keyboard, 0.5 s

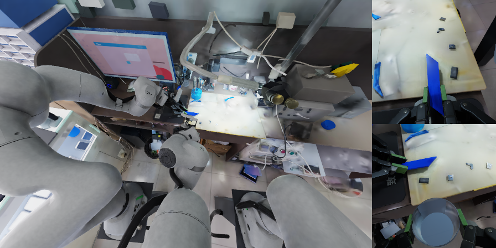R -3 663 308, 22 74 64, 95 0 -32, 69. L -28 690 457, 74 66 -16, -20 -1 -98, 22. Camera 724, -3 88 47, 100 3 0

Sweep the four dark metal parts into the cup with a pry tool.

R> a6 f48 s3 x40 L> x21
